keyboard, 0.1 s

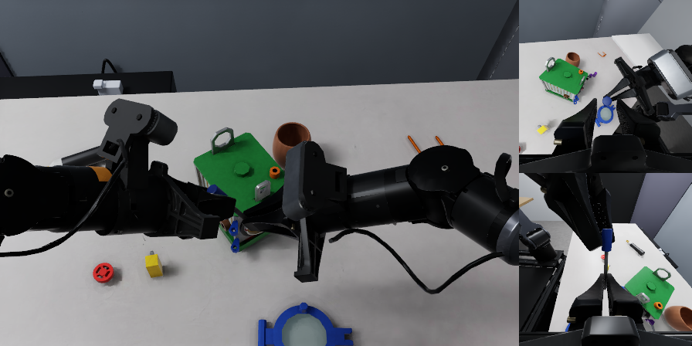R -4 477 276, -86 50 10, 10 -4 99, 5. L -53 426 269, 68 61 40, 71 -41 -58, 33. Camera 719, 0 81 59, 100 0 0

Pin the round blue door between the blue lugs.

R> x5 L> x1
